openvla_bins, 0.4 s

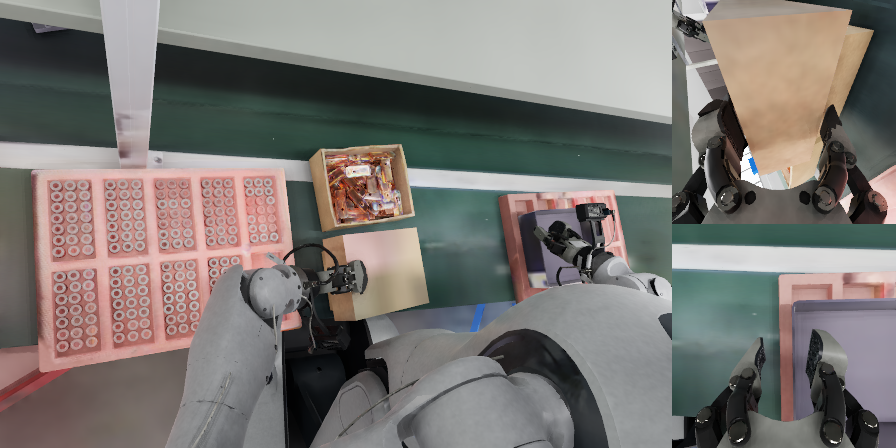R 504 14 1064, -38 -51 77, 91 -5 42, 45. L 17 106 866, 60 0 80, -79 19 59, 78. Camera 873, 41 -16 -90

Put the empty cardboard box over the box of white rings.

128 128 128 128 128 128 97 123 130 140 128 128 128 79
